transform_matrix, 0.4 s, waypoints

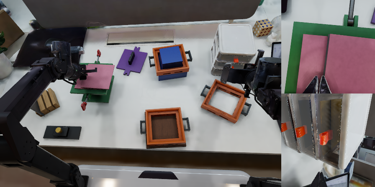R 423 -323 156, 84 -11 -53, 52 -7 85, 0. L 424 337 122, 51 3 -86, 6 -100 0, 0. Camera -11 -9 742, 48 12 -87, 6 -99 -11
right matrix: 0.128 0.524 0.842 0.423 0.992 -0.068 -0.109 -0.323 0.001 0.849 -0.528 0.156; gripper: 0.000
left matrix: 0.859 0.063 0.508 0.424 0.053 -0.998 0.034 0.337 0.509 -0.002 -0.861 0.122; gripper: 0.000

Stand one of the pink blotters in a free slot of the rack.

right matrix: 0.128 0.523 0.842 0.424 0.992 -0.068 -0.109 -0.323 0.000 0.849 -0.528 0.156
left matrix: 0.863 0.065 0.502 0.421 0.061 -0.998 0.025 0.321 0.502 0.009 -0.865 0.127
